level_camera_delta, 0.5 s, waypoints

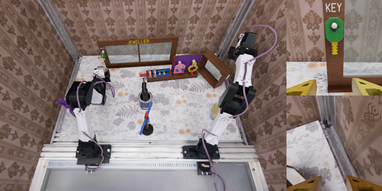R 517 700 680, 29 69 66, 92 -2 -39, 24. L -309 822 697, -4 -5 100, 100 -1 4, 35. Camera 947, -3 86 50, 100 4 0

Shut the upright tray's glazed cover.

R538558545497499504499 L500500500500500500499
